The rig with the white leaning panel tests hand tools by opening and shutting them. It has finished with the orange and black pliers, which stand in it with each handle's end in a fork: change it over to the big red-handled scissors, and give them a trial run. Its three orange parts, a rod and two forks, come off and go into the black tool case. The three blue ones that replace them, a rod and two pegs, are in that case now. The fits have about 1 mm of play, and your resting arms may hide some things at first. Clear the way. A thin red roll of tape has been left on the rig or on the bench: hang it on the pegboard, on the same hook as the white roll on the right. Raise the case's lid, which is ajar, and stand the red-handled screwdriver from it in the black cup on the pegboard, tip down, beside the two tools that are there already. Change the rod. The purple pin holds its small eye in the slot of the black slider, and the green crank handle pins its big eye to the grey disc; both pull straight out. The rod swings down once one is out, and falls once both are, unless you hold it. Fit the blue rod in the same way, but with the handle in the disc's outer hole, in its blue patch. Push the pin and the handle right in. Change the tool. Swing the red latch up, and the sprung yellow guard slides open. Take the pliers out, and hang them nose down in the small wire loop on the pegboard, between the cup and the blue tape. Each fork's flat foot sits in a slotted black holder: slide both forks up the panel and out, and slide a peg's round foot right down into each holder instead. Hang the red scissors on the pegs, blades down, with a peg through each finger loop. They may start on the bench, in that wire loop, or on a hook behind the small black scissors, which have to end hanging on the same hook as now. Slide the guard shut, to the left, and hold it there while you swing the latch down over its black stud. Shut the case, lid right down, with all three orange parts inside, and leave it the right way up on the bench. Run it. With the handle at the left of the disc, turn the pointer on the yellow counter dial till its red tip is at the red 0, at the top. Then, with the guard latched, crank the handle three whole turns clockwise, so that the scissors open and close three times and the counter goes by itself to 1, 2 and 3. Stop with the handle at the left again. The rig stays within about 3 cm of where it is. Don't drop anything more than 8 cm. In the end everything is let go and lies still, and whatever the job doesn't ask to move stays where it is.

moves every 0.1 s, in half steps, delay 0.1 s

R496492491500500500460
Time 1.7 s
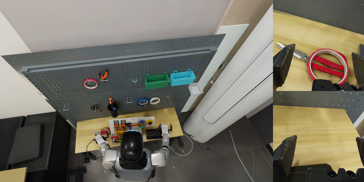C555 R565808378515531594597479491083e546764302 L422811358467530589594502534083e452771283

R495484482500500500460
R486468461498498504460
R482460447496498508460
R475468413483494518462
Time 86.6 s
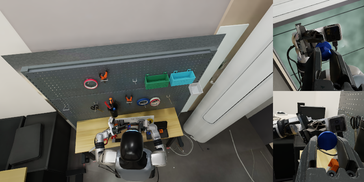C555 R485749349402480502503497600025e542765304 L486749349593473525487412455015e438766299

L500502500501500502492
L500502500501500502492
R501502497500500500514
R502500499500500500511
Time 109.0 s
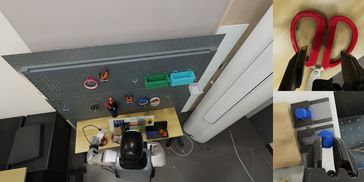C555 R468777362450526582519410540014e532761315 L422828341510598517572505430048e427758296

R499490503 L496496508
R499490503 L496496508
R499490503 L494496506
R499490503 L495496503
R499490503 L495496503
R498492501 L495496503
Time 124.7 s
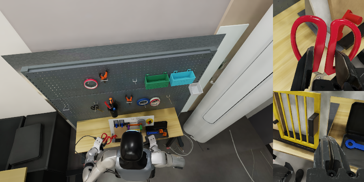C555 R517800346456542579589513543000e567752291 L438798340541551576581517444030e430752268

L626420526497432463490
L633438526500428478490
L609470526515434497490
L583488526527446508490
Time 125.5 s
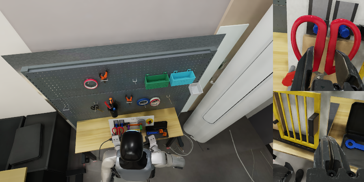C555 R517800346456542579589513543000e567752291 L463787352487524596599505512030e453764265

L520500501512498499490
L521496498507502496490
L519494497502504496490
L519494497
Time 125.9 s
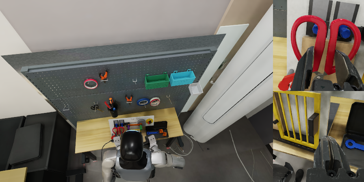C555 R517800346456542579589513543000e567752291 L463788353484517597599506515030e455765267

L519496497
L519494497
L519494497
L519494497
L519494497
L519494497
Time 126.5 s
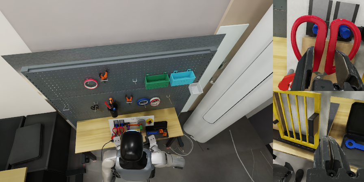C555 R517800346456542579589513543000e567752291 L463788352484518597599506515030e455765267

L515494497
L513494498
L513494498
L513494498
L513494498
L513494498
L511494498
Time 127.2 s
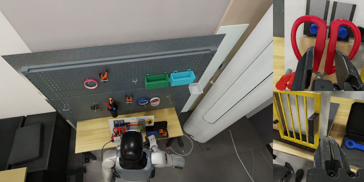C555 R517800346456542579589513543000e567752291 L465787352485517597599506514030e455765267

L506496498
hold
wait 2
L502502506502498499490
L501504512
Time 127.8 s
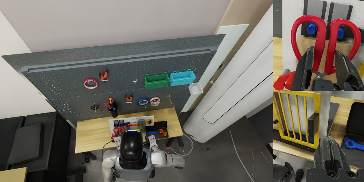C555 R517800346456542579589513543000e567752291 L465787352486517597599505514030e455765267

L498508518502496499490
L493512519
L493514522
L493516522
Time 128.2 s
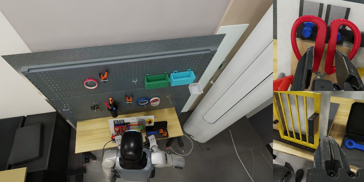C555 R517800346456542579589513543000e567752291 L467787355486515598599504514030e456767270

L493518522
L493518522
L492524520
L491528518494498502490
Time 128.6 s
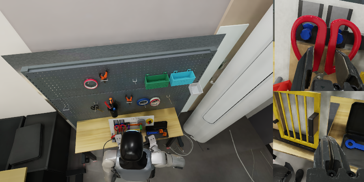C555 R517800346456542579589513543000e567752291 L466788358485513598599503514030e457768272

L494532509494498502490
L495534503492498503490
L497516499
L497516499
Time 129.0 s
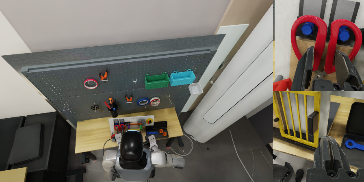C555 R517800346456542579589513543000e567752291 L465790360484514598599504515030e457769275

L499516498
L499516498
L499516498
L499516498494500499490
L497516499494500499490
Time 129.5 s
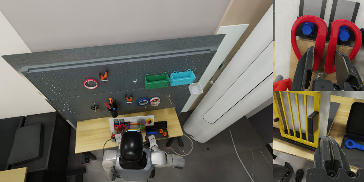C555 R517800346456542579589513543000e567752291 L465790360484513598599504515030e457769275

L499514498493500500490
L499514498493500500490
L499514498493500500490
L499514498
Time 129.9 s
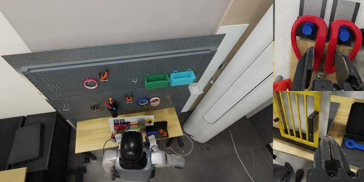C555 R517800346456542579589513543000e567752291 L465790360484513598599504515030e457769275

L499514498
L499514498
L499510498493500500490
L497506499493500500490
L496504501490500499490
L496498501493500500490
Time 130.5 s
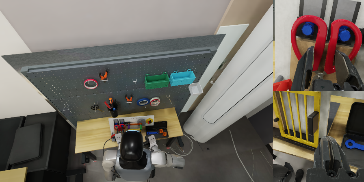C555 R517800346456542579589513543000e567752291 L465791360484515598599505515030e457769275

L495496503493498500490
L495494503494498499490
L494496506
L496496508
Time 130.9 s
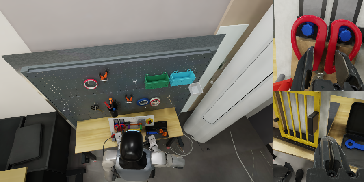C555 R517800346456542579589513543000e567752291 L465791360484519597599506515030e457769275

L495498511
L496500512
L497506509
L496510505
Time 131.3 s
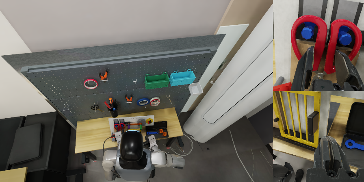C555 R517800346456542579589513543000e567752291 L465791362484519597599506515030e457769275

L497508502
L498510501
L498508501
L498508501
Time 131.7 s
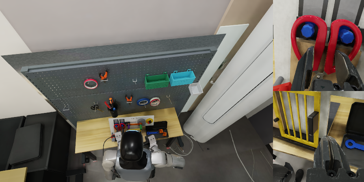C555 R517800346456542579589513543000e567752291 L465791362484518597599506515030e457770276

L498508501
L498508501
L498508501
L499506498
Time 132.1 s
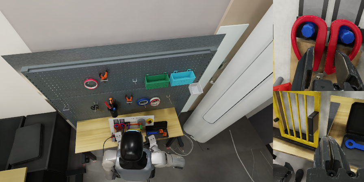C555 R517800346456542579589513543000e567752291 L465792362484518597599505515030e457770276

L499506498
L499506498
L497504499
L497504499
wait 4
L499500498500500500514
